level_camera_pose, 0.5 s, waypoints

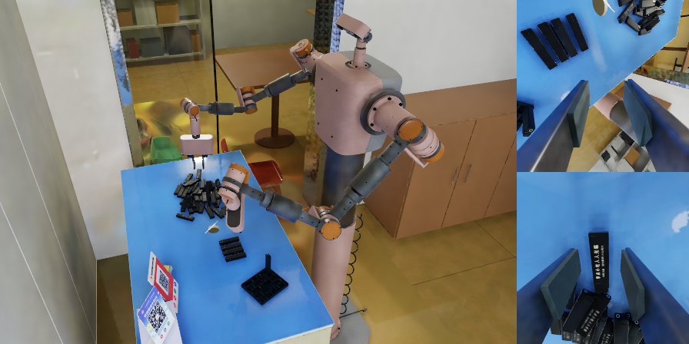R -282 1099 1657, 0 100 0, 100 0 3, 34. L -61 947 1117, 9 79 61, 2 -61 79, 30. Camera 1141, 0 56 83, 100 0 0
R430775664500600500600500503034 L485737529509579561502439579030

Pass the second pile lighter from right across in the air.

L481730536510569572490429570029
